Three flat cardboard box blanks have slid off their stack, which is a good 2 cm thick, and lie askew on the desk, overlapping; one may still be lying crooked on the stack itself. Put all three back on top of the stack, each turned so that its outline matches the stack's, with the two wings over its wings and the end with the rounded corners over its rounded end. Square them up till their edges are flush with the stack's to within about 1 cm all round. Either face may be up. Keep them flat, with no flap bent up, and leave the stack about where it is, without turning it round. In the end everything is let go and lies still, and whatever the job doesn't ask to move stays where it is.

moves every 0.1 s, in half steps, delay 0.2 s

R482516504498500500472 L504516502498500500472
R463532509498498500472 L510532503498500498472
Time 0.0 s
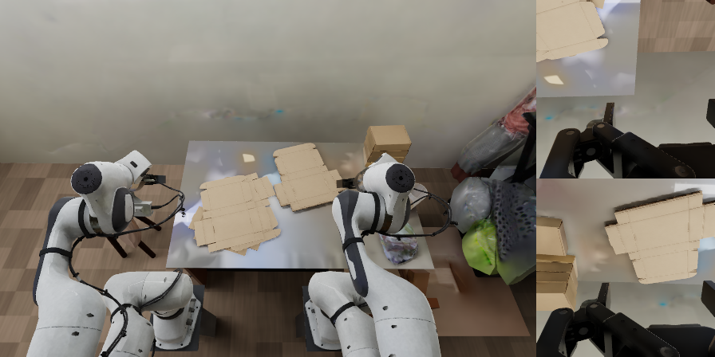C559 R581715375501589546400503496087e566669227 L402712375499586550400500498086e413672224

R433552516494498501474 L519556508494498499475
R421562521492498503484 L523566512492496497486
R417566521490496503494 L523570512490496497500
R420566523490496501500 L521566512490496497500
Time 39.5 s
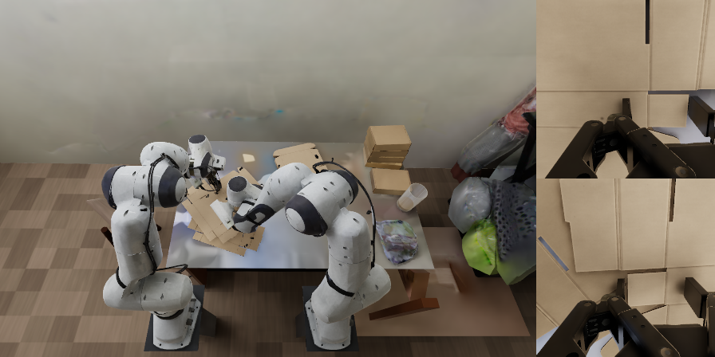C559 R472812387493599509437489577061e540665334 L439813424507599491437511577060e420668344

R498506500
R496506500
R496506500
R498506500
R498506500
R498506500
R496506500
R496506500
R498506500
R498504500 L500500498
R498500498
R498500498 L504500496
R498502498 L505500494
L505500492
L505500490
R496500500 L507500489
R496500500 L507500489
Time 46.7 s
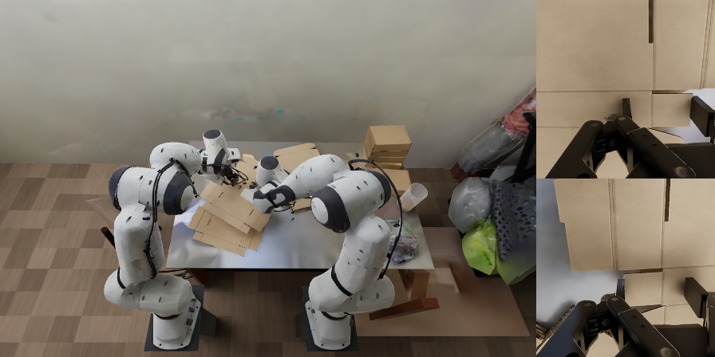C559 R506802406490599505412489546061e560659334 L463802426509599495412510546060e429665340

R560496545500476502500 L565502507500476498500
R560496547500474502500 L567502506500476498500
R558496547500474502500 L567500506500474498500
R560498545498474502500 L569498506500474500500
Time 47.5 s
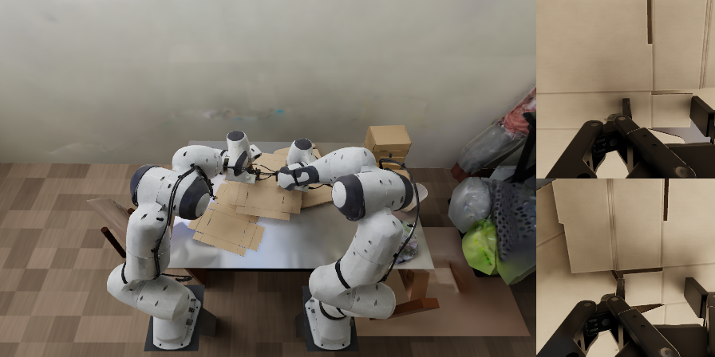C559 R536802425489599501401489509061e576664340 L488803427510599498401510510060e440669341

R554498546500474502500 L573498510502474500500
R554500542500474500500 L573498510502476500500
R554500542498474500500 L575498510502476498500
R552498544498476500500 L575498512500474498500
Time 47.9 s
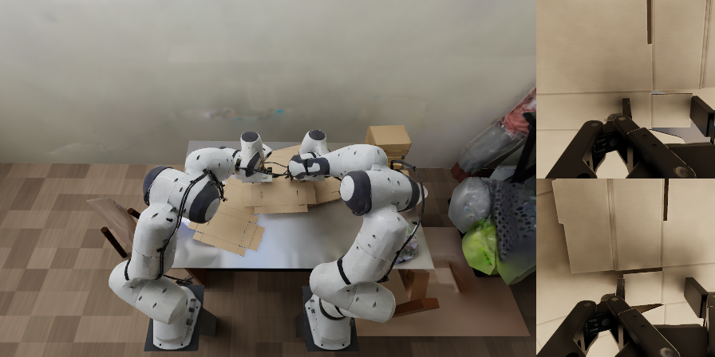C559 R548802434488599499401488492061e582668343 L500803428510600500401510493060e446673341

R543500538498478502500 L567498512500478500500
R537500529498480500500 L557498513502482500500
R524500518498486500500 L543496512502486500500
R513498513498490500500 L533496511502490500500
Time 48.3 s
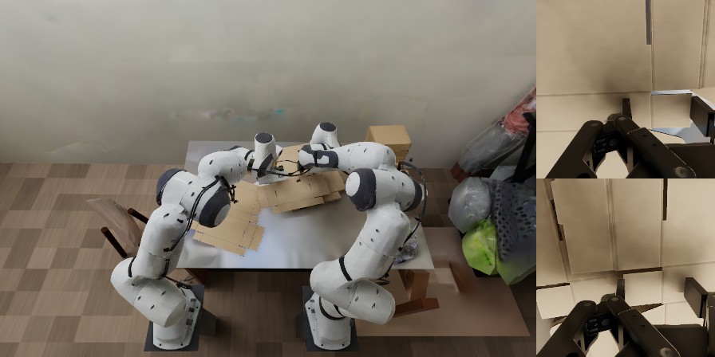C559 R560802443489599497404488475061e587673346 L514803428510599502404510475060e453677341

R502498504 L519496510
R498500496 L511496509
R491500493 L505496508
R491500493 L505496508
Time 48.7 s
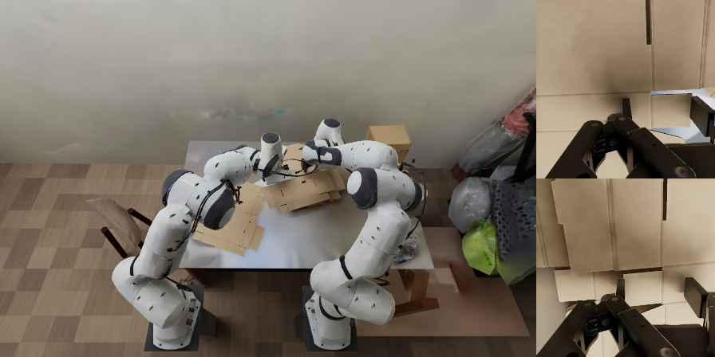C559 R562802445489599496405488472061e588675348 L516803429510600502404510472060e455679341

R494498495 L507496507
R494498495 L507496507
R494500495 L506496505
R494500495 L506498505
R494498495 L506498505
R494498495 L506498505
R494500495 L506498505
R494500495 L506498505
R494498495 L506498505
R502500496 L515498509
R510500499 L521500510
R522502502 L533502515
R527506506498502500500 L540504519502502498500
R537508511 L548504524
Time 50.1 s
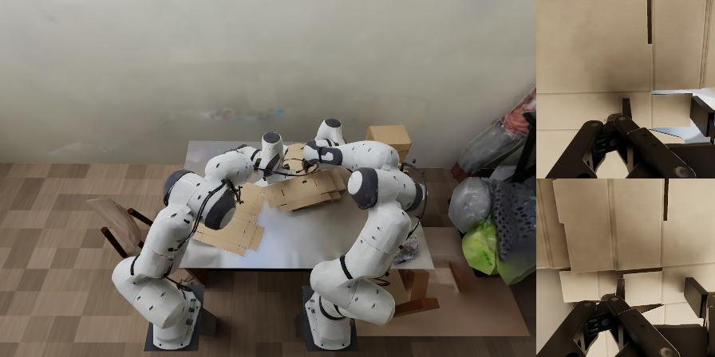C559 R565802446489599496405488472061e589676348 L519803430510599502404510472060e456681341

R541508513498502500500 L554504525500502498500
R539506511 L550504524
R533504507498502500500 L544504522500502500500
R518502504 L532502519
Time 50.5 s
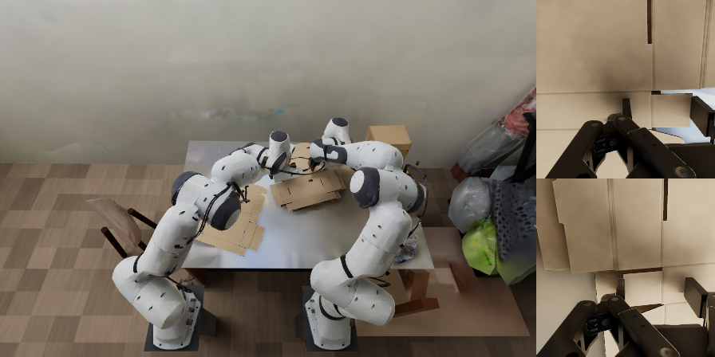C559 R575804449489599496404489474061e592678349 L529805434510599502404511474060e460688344

R514502503 L525500514
R502506500 L515502509
R496512496 L508504505
R494512497 L506506505
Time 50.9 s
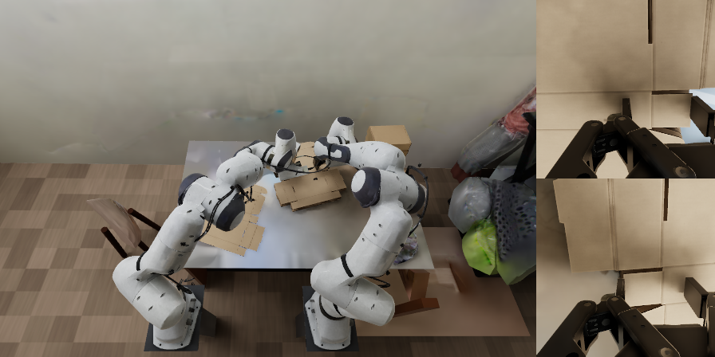C559 R579805450490599496404489475061e593679349 L532806435510599502404510474060e462692345

R494508497 L507504507
R494502497 L507500507
R494500497 L506498505
R494500497 L506498505
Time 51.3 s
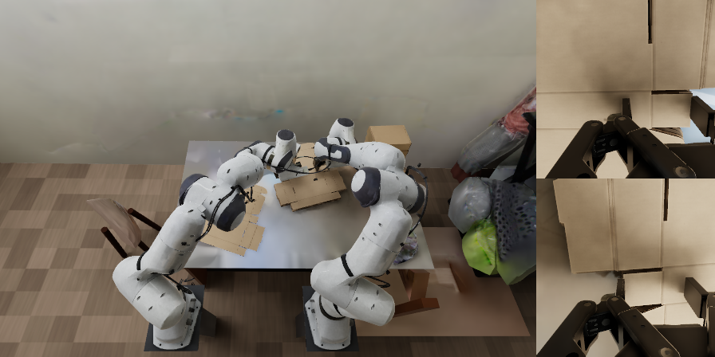C559 R578806450489599496404489475061e593680350 L532807435510600501404510474060e462693346

R494500497 L506498505
R494500497 L506498505
R494500497 L506498505
R494500497 L506498505
R494500497 L506498505
R494500497 L506498505
R494500497 L506498505
R494500497 L506498505
R494500497 L506498505
R494500497 L506498505
R498500498 L502498504
R504500500 L498498504
R506496501 L494494503
R510492501 L490490501
R512480499 L488478499
R512468497 L490470499
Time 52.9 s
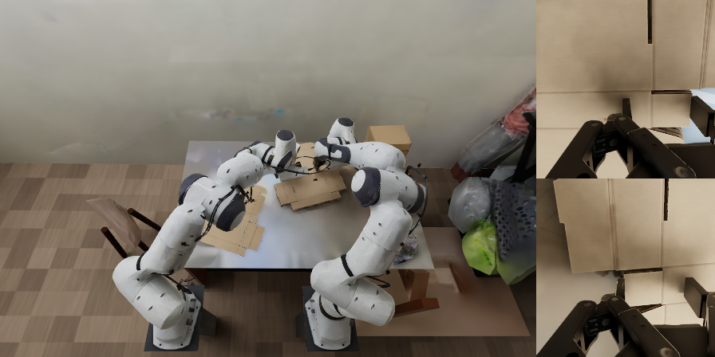C559 R579805451489599496404488475061e593679349 L532805435511599502404511474060e461691345

R488468481500504500500 L471472492500506500500
R467476465500508500500 L452480484500510500500
R439486441500512498500 L421484473500512500500
R428486432500516498500 L409484464500514500500
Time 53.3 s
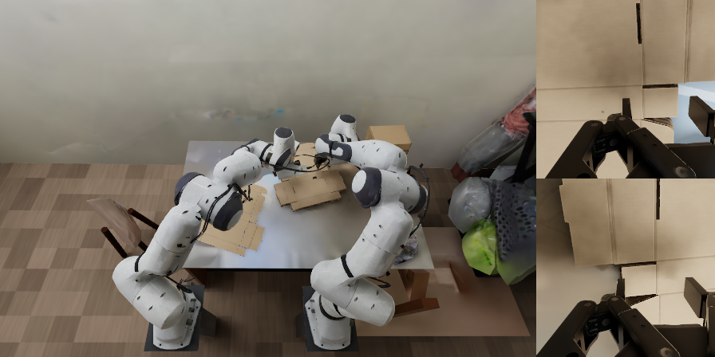C559 R574800446488599496403488479061e590674346 L525800433511599501403511479060e457683342

R421486424500518498500 L402486460500516500500
R423488426502516498500 L406490462502516498500
R426492428502516498500 L409494464502516498500
R422494430500516500500 L408494462500516500500
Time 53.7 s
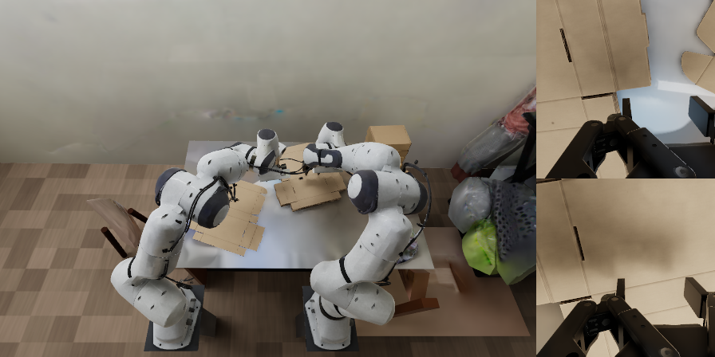C559 R556798432489599498401488490061e583665339 L506798425511599500401511491060e448671338

R422494430500516500500 L409494464500516500500
R424496430502516498500 L411496463500514500500
R424498428502516498500 L412500461502514500500
R420498429500516498500 L412498461502516500500
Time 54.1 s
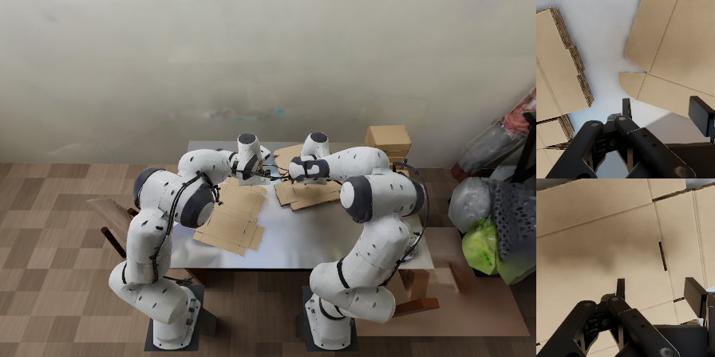C559 R538797418489599499401489502061e575658333 L488797417510599499401510502060e439662333

R422500434500518500500 L415498463502516498500
R422500434502518498500 L413500465500516498500
R422502432502516498500 L415504465500516500500
R422502432500516498500 L417504465500514500500
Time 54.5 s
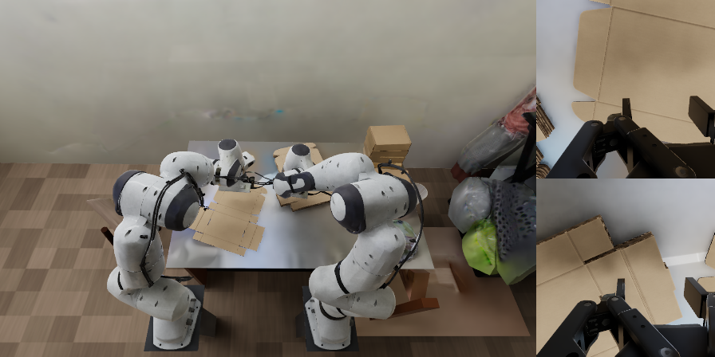C559 R520797403489599501402489514061e567655327 L470797410511599498402511514060e432657328

R422504436500516500500 L419504463502514500500
R422508436502516500500 L417504463502516500500
R420510435502516498500 L419508463500516500500
R422512436502514498500 L421512465500514500500
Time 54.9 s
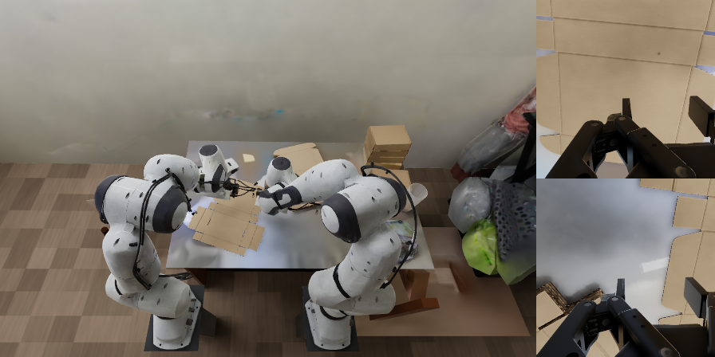C559 R501799389488599502404488526061e559653324 L453799402510599497404511525060e426653323

R442514455502512498500 L436514473502512500500
R459518467502510498500 L450514478502508500500
R485512489 L477508490
R498504500 L492500499
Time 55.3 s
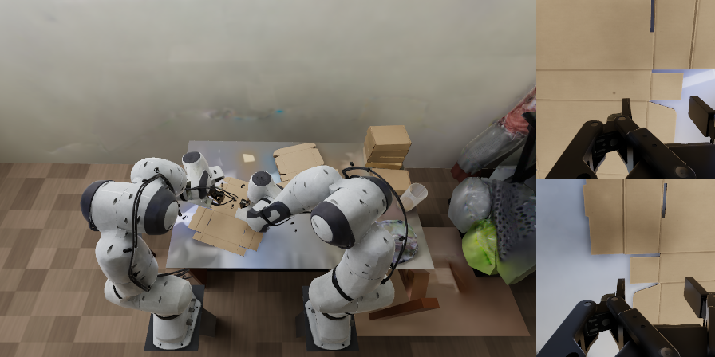C559 R489801379490599503406489533061e554654323 L441802397510599496406510532060e423651321

R509498507
R508500503
R506500499
R506500501
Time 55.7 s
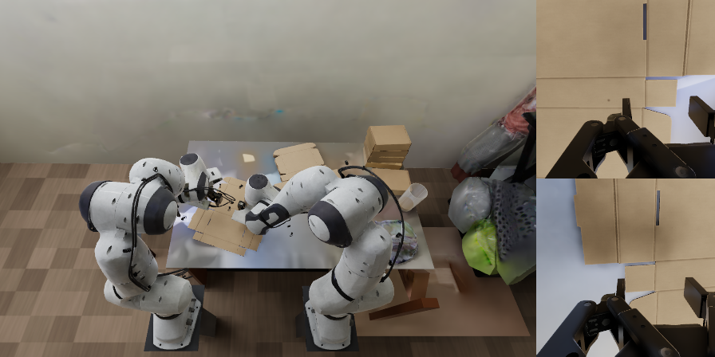C559 R488802380490599503406489533061e553654324 L441802397510599497406510533060e422651321

R506498501
R504498502
hold
hold
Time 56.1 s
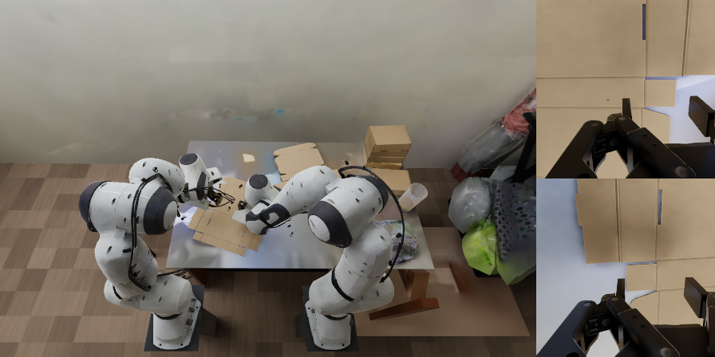C559 R489801380490599504406490533061e553654324 L441801397510599497406511532060e422651321

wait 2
R498516504 L500516500
R497532508500498502500 L502532498
R493548511 L502548502
R495550508 L504552504
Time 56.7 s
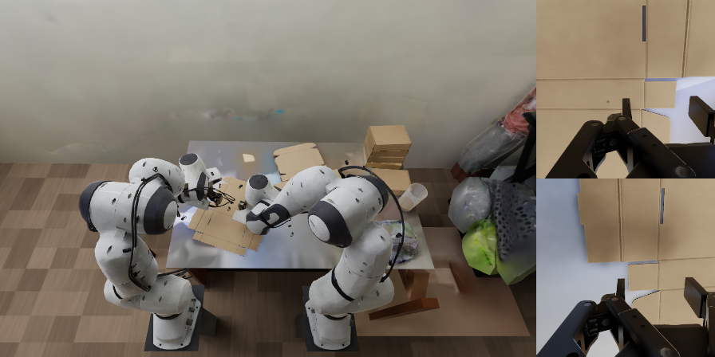C559 R489804380490599503406489532061e552655326 L440804396510599496406510532060e422652323

R495534506 L504536506
R494518504 L504522504
R496508502 L504510504
R498508500 L502508502
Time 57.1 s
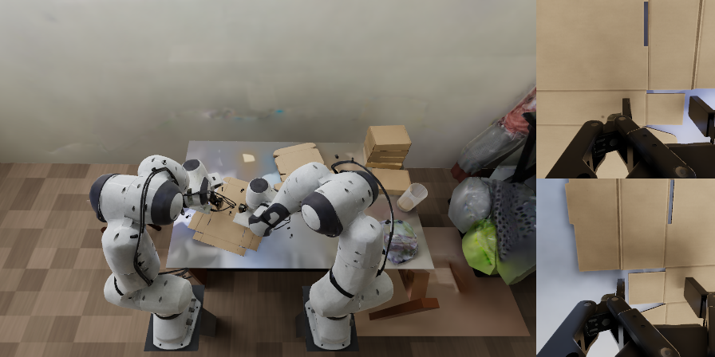C559 R489812381489599503406489532061e550660332 L441812396510599496406510532060e423656329

R498508500 L500508502
R498508502 L502508504
R498506502 L502508504
R498506502 L502508504
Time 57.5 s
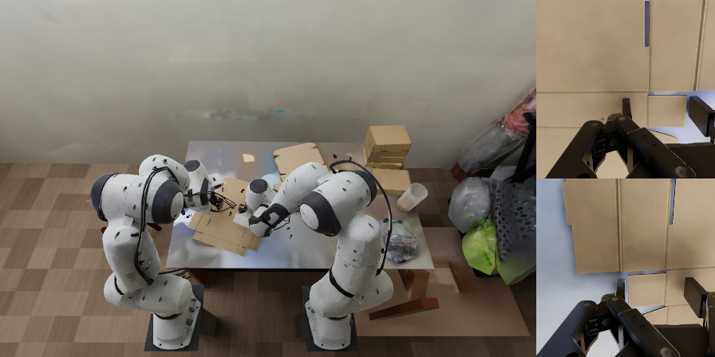C559 R489813381489599503406489532061e549660332 L441813396510599496406510532060e424656330

R498506500 L502506504
R498506500 L502506502
R498506500 L502506502
R498506500 L502506502
R498506500 L502506502
R498506500 L502504502
R498506500 L500504502
R498506500 L500504502
R498506500 L500504502
R498506500 L500504502
R498506500 L500504502
R498506500 L500504502
R498506500 L500504502
R498504500 L502500502
R500500500 L502498502
L504498500
L506498499
L508498497
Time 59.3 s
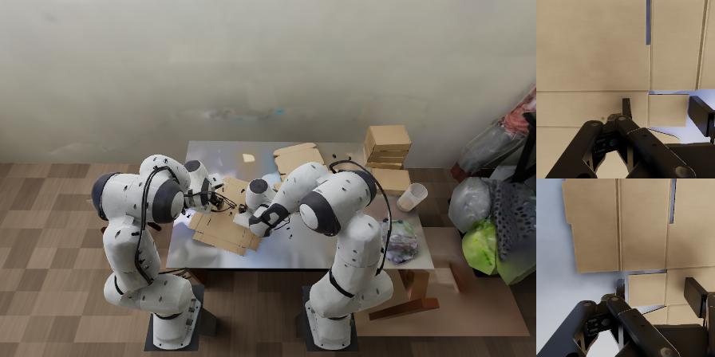C559 R489813381490599504406489532061e549660332 L441813396510599497406511533060e424657330

L510498497
R498500500 L510498497
R496500500 L510498497
L506498497
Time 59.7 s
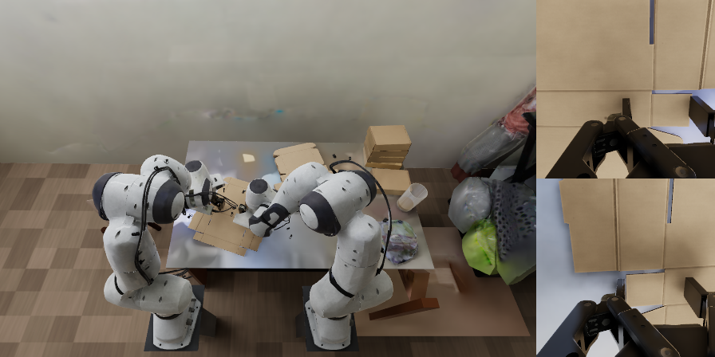C559 R489813381489599504406489532061e549660332 L443813396510599496406511533060e424657330

L504498498
L504498498
L504498498
L504498498
L502498498
hold
R496500502
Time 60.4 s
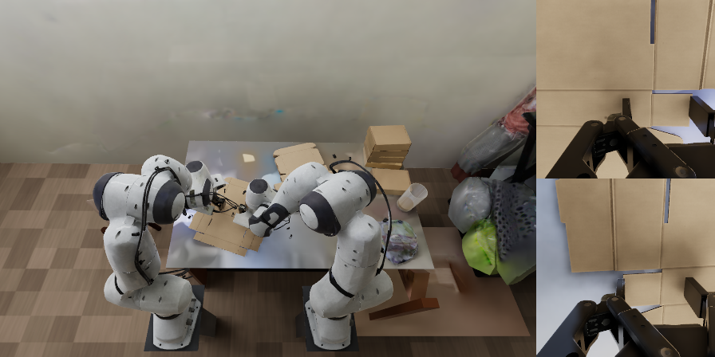C559 R489813381490599503406489532061e549660332 L443813396510599497406510532060e424656330

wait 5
L502502498
L502504498
L502504500
L502502500
R496500500
R496500500 L504500500
R496500500
R496500500
R496498500
R496498500 L504498500
R496494500 L504496500
R496492500 L504494500
R496486500 L502490498
R496482500 L502486498
R496476500 L504480498
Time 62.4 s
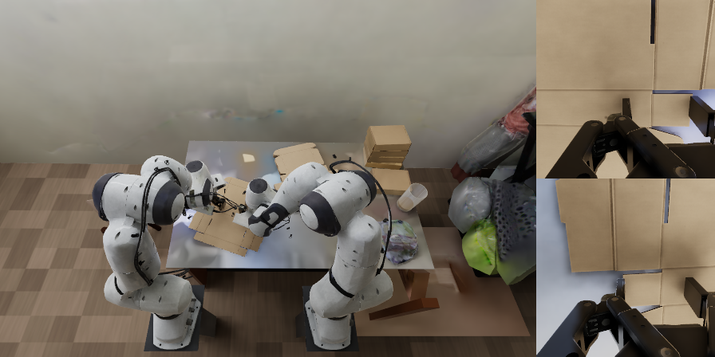C559 R489812381490599503406489532061e549660332 L443812396510599497406510532060e424656328

R496474500 L504478498
R496468500 L502474498
R496464500 L502470498
R498460502498500502500 L504464498
